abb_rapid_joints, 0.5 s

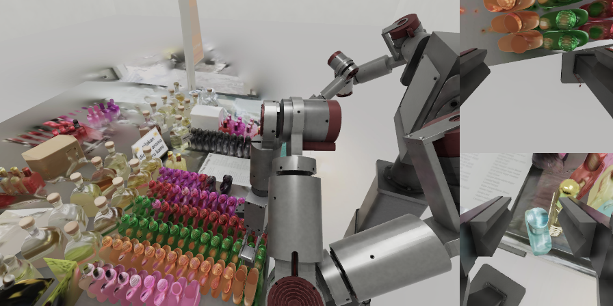R joints 139 -67 -121 -117 35 102 35, 395 -155 127, 56 33 -76, 51 -86 0, 42. L joints 36 48 -66 -115 -80 130 -70, 308 463 182, -1 -1 -100, 0 -100 1, 82. Camera 229 789 715, 34 -72 -60, -91 -42 0
T_ROB_R: MoveAbsJ [138.8,-67.3,-121.0,-117.5,34.9,102.1,34.7], vmax, fine, tool0;
T_ROB_R: g_MoveTo 41.8;
T_ROB_L: MoveAbsJ [36.5,48.1,-65.6,-115.0,-80.1,130.0,-69.5], vmax, fine, tool0;
T_ROB_L: g_MoveTo 82.2;

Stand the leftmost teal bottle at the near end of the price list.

T_ROB_R: MoveAbsJ [138.4,-67.5,-121.7,-116.8,34.2,101.4,34.9], vmax, fine, tool0;
T_ROB_R: g_MoveTo 42.0;
